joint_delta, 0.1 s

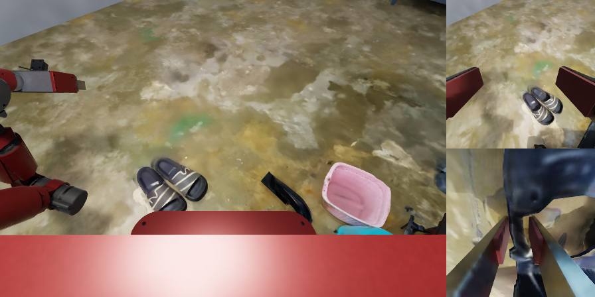R joints 118 -40 -28 5 -2 51 62, 296 -871 43, 8 3 -100, -73 68 -4, 23. L joints -123 -85 111 -140 3 126 -20, 564 439 607, 74 4 -67, 3 -100 -3, 92. Torso joints 94. Base. Camera 95 1 992, 56 0 -83, 0 -100 0

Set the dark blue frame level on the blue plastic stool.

R501499501500497502500477 L509500500500500492500499 T506 B500500500
